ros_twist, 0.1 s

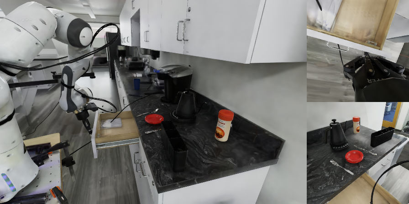R 302 376 142, 22 -9 -97, -3 -100 9, 0. Camera 202 -582 710, 49 79 -37, 85 -53 2

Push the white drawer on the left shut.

twist: {linear: {x: 0.139, y: -0.041, z: 0.001}, angular: {x: -0.08, y: -0.24, z: -0.06}}
gripper: {position: 0.000}
